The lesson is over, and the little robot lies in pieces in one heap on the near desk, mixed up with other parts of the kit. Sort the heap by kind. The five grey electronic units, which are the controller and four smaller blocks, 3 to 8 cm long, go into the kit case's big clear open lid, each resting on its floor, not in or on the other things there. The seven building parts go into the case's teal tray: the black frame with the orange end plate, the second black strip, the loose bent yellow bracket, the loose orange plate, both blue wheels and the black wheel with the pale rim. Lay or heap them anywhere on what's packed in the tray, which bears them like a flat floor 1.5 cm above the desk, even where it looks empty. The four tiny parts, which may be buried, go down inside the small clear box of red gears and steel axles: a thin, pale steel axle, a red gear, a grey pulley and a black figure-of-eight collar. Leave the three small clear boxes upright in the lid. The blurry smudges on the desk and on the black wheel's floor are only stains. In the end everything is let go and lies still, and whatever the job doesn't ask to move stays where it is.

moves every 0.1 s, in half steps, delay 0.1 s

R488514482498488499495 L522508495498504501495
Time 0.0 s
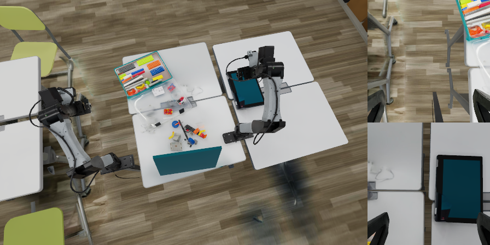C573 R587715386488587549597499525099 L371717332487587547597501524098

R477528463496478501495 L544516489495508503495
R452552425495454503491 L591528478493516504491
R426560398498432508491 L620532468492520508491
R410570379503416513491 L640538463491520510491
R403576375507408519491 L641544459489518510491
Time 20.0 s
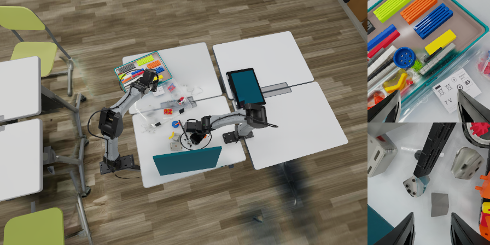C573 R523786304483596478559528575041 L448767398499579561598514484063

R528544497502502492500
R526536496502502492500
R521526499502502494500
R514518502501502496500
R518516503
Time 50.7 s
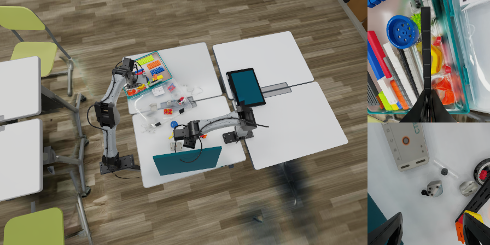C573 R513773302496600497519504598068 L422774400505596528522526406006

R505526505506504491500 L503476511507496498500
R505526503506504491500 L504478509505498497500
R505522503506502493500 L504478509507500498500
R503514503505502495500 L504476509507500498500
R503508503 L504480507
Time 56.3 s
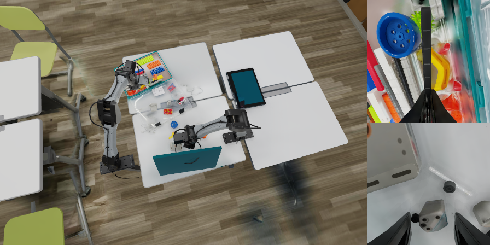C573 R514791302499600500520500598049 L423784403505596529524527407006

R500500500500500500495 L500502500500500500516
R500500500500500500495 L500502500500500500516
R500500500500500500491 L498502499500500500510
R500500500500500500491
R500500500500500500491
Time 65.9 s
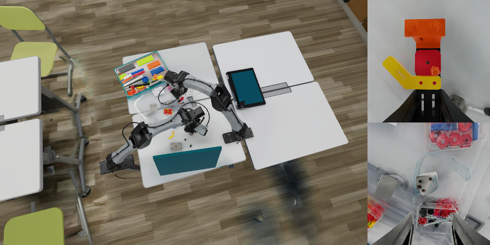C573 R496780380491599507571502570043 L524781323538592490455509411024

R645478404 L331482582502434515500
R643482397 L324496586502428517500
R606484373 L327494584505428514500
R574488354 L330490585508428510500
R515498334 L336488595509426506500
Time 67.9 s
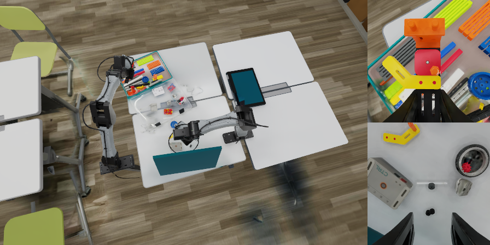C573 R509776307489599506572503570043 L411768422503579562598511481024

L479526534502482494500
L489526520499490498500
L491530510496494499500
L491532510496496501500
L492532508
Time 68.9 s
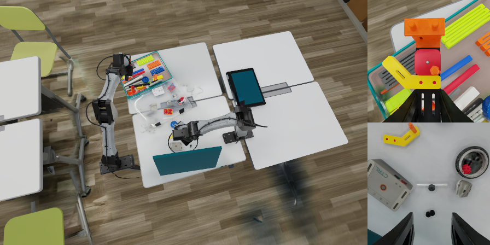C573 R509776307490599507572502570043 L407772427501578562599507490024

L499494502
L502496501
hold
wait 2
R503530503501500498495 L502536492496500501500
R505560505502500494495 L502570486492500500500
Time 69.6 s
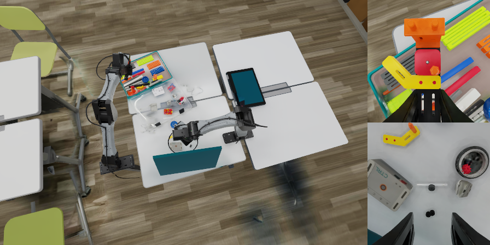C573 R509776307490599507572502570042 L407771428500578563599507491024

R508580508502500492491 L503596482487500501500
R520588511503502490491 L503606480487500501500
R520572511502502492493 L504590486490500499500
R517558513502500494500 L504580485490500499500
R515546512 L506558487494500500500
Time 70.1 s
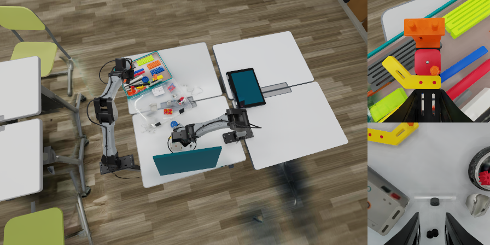C573 R507788307491599507572502570029 L407784427500579561599507491024

R518540511 L505544489
R518534509 L505520497500502500500
R516530508 L505502503502502501500
R511522507501500498500 L504502501
R507514506 L504504499
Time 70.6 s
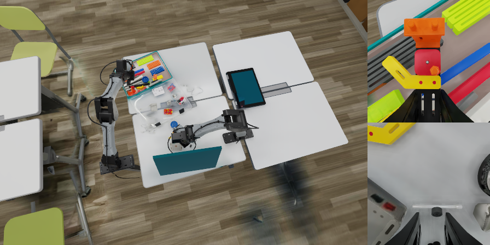C573 R507792307490599507572502570029 L407787428500579562599507491024

R509512506 L504504499
R511512507 L504504499
R511512507 L504504499
R509510506 L504504499
R511510507 L504504499
R511510505 L504504499
R509510504 L504504499
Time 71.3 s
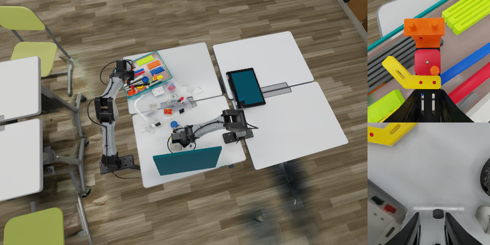C573 R507793307490599507572502570029 L407787428500579562599507491024

R507508504 L504504499
R503504503 L504504499
R503502503 L504504499
L502504501
L500504500
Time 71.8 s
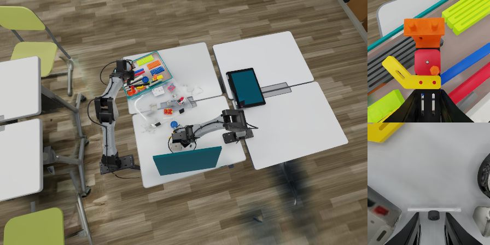C573 R508794307491599507572501570029 L407787428500579562599507491024

L500504500
hold
hold
hold
R500500500499500502495 L502500501501500498516
R500500500499500502495 L500500500501500498516
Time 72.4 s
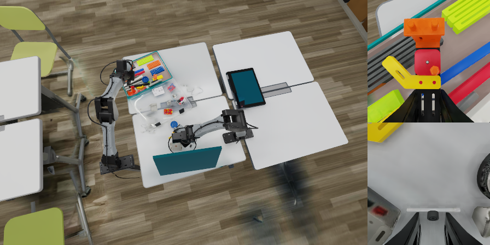C573 R508794307491599508571501570028 L407787428500579562599507491027

R501500498499500502491 L501502498500500500510
R501500498499500502491
R501500496498500501491 L501502498
R501500496498500501492 L501504496
R500500494498498499494 L499502496
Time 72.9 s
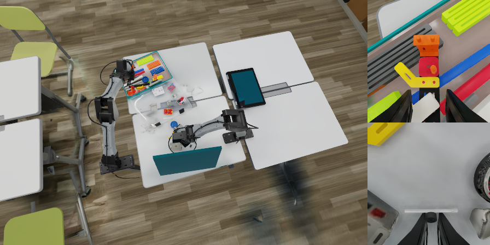C573 R508794308491599509572500570013 L407787428500578562599507491039

R500500492496498499495 L499502496
R500500494496498499495 L501502498
R500500494496500499495
R489468493497500505506 L500486484
R479436492496500509500 L500476467498500499500
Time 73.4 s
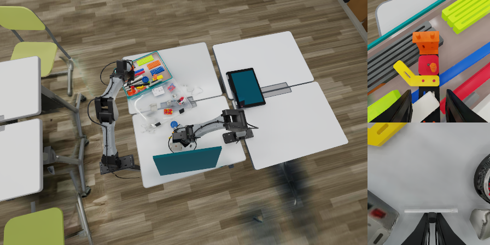C573 R508794308491599509571500570011 L407788427500579561599507491039

R484412523495502505500 L500426446
R482390551493504504500 L500380436504500499500
R467404609488510507500 L519350414506502500500
R455430647485510509500 L537334398508504500500
R453454670484508506500 L583378383501510502500
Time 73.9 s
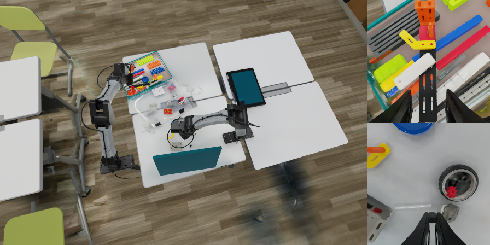C573 R508783320496600505576500565011 L407779413500582557599507490039

R459474671482504499500 L617432380495514503500
R462488668480502497500 L633482372486516505500
R457488669482502499500 L630502369482514504500
R458486650485500502500 L623494373484512504500
R459486632487500503500 L622480377489512501500
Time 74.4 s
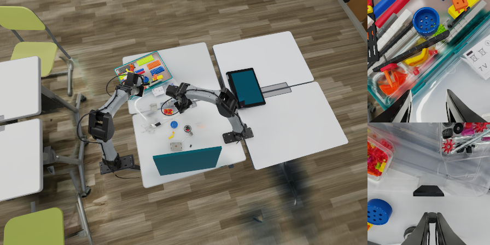C573 R503781360502600493584502554011 L432774386505588547596508475039

R468486591491498504500 L621476379492512500500
R470488558496496507500 L622482377492510500500
R479486523498494508500 L622486377490510499500
R483486508498496508500 L622490377488510499500
R489488501 L619490378488508497500
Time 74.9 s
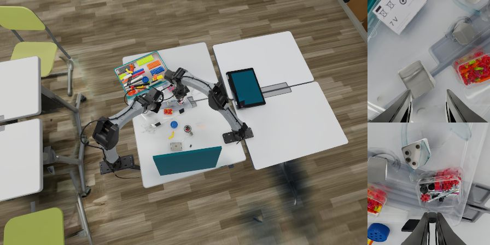C573 R499780376502599488585505553011 L460776358509594534591506458039

R492490500 L623490379489508495500
R492492500 L614490398491506494500
R494492500 L607490415492506492500
R494494500 L579494444493500494500
R496496501 L556492461493498494500
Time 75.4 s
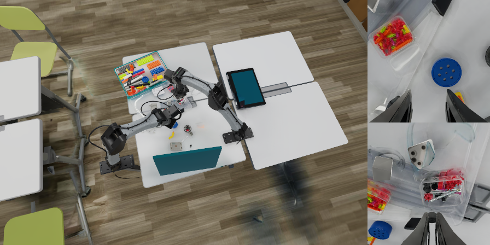C573 R498779376501599487584506553011 L483778334512596524585503447039

L536488483498496493500
L524484494500496494500
L518484501500498494500
L516484502
L516484500
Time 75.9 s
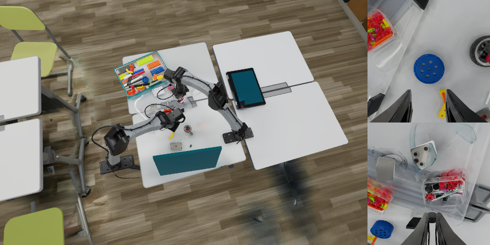C573 R498779376500599487584507553011 L486778330512597522585502448039

L516484502
L512488501
L507494498
L503500497
hold
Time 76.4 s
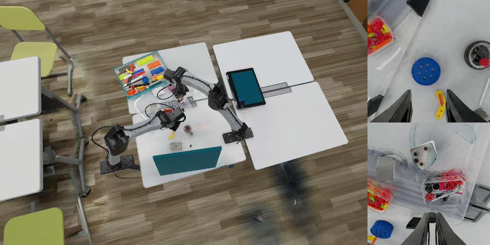C573 R498779376500599487584507553011 L488776331514596523586500448039

hold
hold
hold
R508530500499498496500 L489530501499498504527
R519562499496498491500 L481560501498496506527
R523578498494498490500 L480580505497496505514
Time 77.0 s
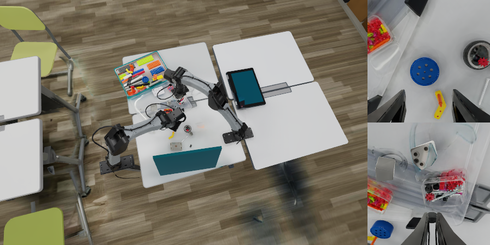C573 R498780376500599487584507554011 L489777331515596523586499448058

R527580501493498488500 L475590502496498509500
R522558504496498493500 L479572503496498507500
R515542504 L480556505497498505500
R504518501502496501500 L482540506
R494504498503494503500 L482532506
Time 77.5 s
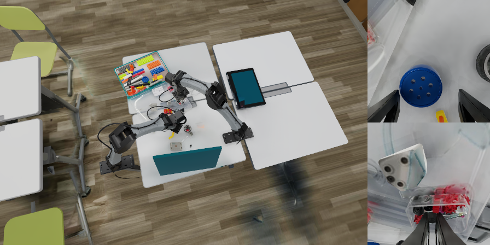C573 R499790377503599485584506554011 L490789331514596523586500449065

R497502497 L484522506499498504500
L490514508502500501500
L490510508
L486510505
R504502499 L483512502
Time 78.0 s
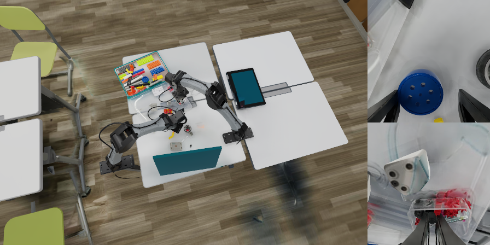C573 R499791377502599486583507556011 L491790332515596523586499449065

R504500499 L483512502
L483510502
L487504503
R500496500 L493500504
R500494500 L497496503
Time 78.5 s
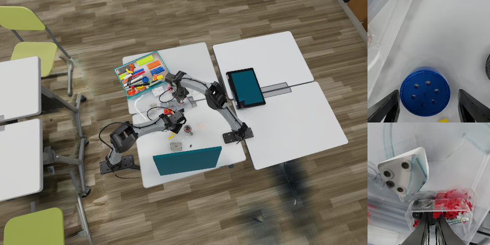C573 R499792377502599485583506556011 L489792332513597522586500448065

R498494499 L499496502
R498492499 L499496502
R498492501 L501496502
R498492501 L502494501
R498492501 L502494501
R498494501 L502494501
R498494501 L502496501
R498494501 L502496501
R498494501 L502494501
R498494501 L502496501
R498496499 L502496501
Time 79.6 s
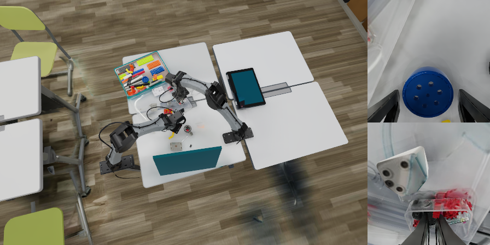C573 R499792377502599485583506556011 L488793332513597522586500448065

R498498499 L502496501
L502496501
L502496501
L502496501
R500500500500500500514 L502496501500500500495
R500500500500500500509 L502496501500500500495
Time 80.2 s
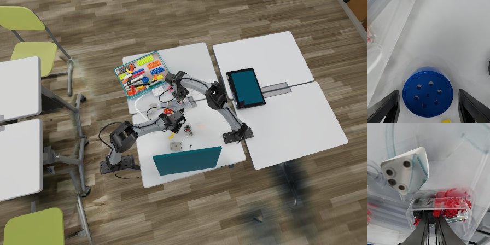C573 R499791377502599485583507556013 L489792332513597522586500448065

L502496501500500500491
L502498501500500500491
L502498501500500500491
L502498501500500500491
L502498501500500500491
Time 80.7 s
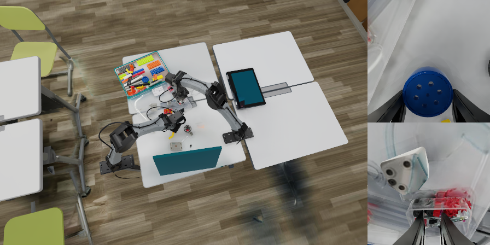C573 R499791377502599485583507556020 L489792332513597523586500448050

L502498501500500500491
L502498501500500500491
L502496501500500500495
L504498501501500498495
R493470504503500503500 L512462509503500495495
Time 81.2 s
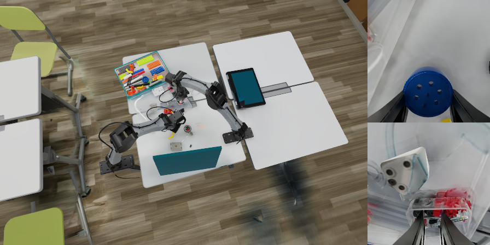C573 R499791377502599485583507556020 L488792332513597522586500448048

R487440509506502508500 L519428515504498491506
R512422493506490508500 L494408530508496494500
R540416473503478505500 L464406542507494496500
R593438438503452505500 L418434584513488497500
R626472415501430502500 L394458619521484497500
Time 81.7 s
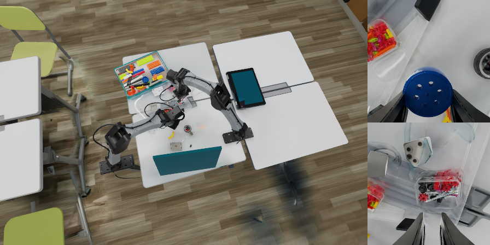C573 R502779374498599488579509561020 L486778336515596525587499451048

R641492399503410503500 L377480637525482498500
R638496394505398503500 L364500631524484504500
R600502380505386505500 L369510635523486506500
R564506368505378505500 L377512637521488506500
R506516359505374503500 L389512644521488506500
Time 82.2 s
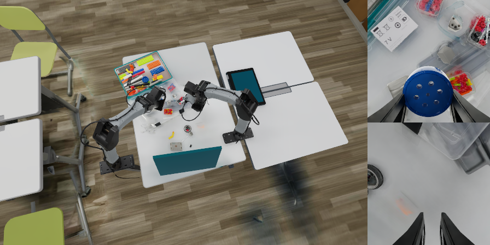C573 R528774351498600491533509594020 L462770367516588545594499467048

R470522355506376502500 L402518650520488503500
R433526362506388502500 L420526661518488501500
R416528370504398499500 L428528663517490498500
R412530396505416495500 L436528669518490494500
R409528416505430497500 L442528671519490493500
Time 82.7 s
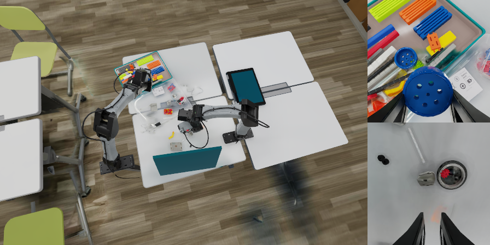C573 R518775320499600494456505590020 L442767402511577563598502481048

R433522447505452497500 L453530655517492492500
R455520465503466497500 L460536636514494493500
R476518488503482495500 L474538597508496494500
R488518497502490494500 L486542562503498497500
R494520500502494492500 L494544530
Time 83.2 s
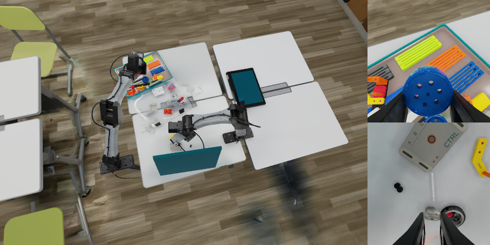C573 R507776310498600495433502574020 L432765431509566575599499489048

R496520501502496492500 L499546512
R496520501502498492500 L499548504492502500500
R496520501500498492500 L499550504492502500500
R498516499500498494500 L497550505494502500500
R498508499 L497552503493500502500
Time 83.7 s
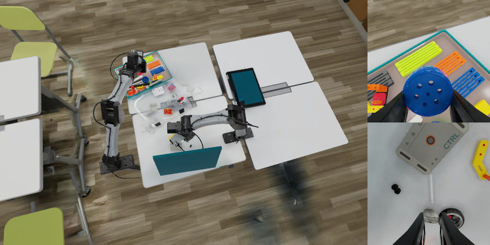C573 R506778310500600496432503573020 L433764433510565575599498488048

L495548503493500502500
L498530501
L498508501
L499494502
L499492502
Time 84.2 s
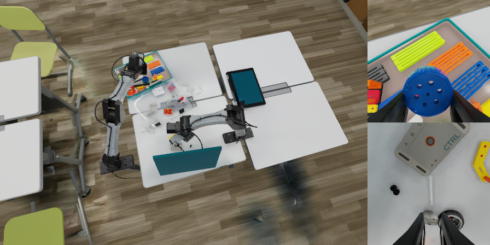C573 R506779310500600496431503573020 L432771433510568573599498488048

L499492502
L499492502
L499494502
L499494502
L500494500
L500494500
L500494500
L500496500
R507528498503498497500 L500536494496500501500
R511554497505498495500 L499576487491500502500
R516570496506496493500 L499604481489500501500
R524576496506496493500 L499624473485500502500
R521562497506498493500 L500606477485500502500
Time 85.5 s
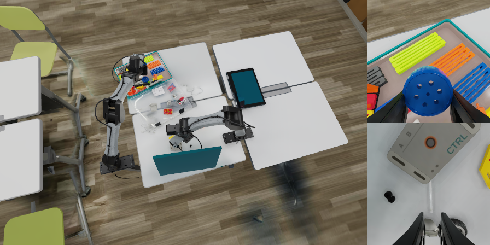C573 R506785309501600497431503572020 L432775434510565575599498488048

R521550499503498495500 L499588479485500502500
R517542498 L501554488491500502500
R519536499503498497500 L501526496498500499500
R517530498 L500526494
R517526498 L501532490494500500500
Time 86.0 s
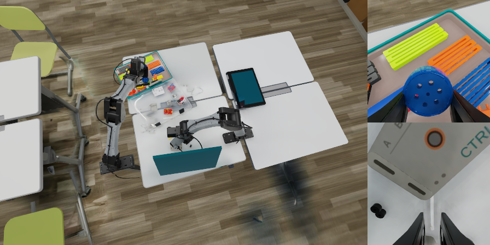C573 R506792309501600499430502571020 L432780435510565575599498488048

R510518501502500499500 L499534487491500502500
R506514502502500501500 L500536485491500502500
R508512502 L499534487491500502500
R510512501 L499534487491500502500
R512512501 L499534487491500502500
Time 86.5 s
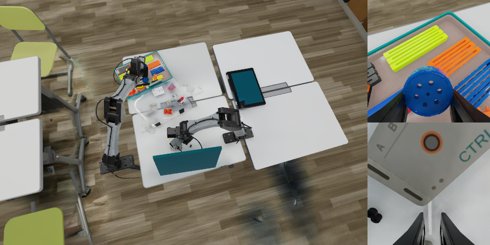C573 R505793309500600499430500571020 L432780435510565576599498488048

R512512501 L499534487491500502500
R512512501 L499528489494500500500
R512512501 L500518494
R512510501 L501506498
R508506500
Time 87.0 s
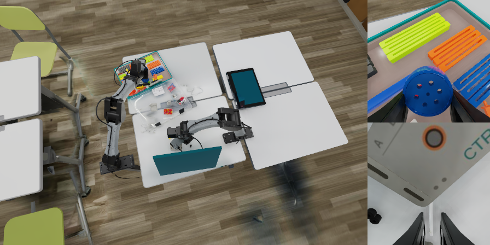C573 R506794309500600500430500571020 L432784433510568573599498488048

L502496501
L501496502
R504502499 L502496501
R504502499 L502496501
hold
L502496501
R504502499 L502496501
hold
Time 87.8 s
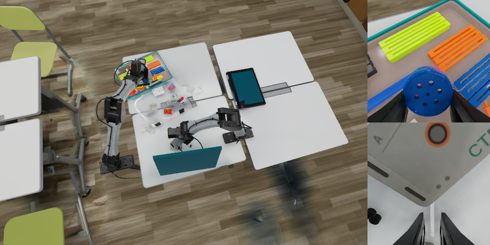C573 R506794310500600500430500571020 L432785433510568573599498488048

hold
L502496501
R502502499501500498495 L502496501500500500524
R502502499501500498495 L502496501500500500524
R502502499501500498492 L501496502502500501513
R502502501501500498493
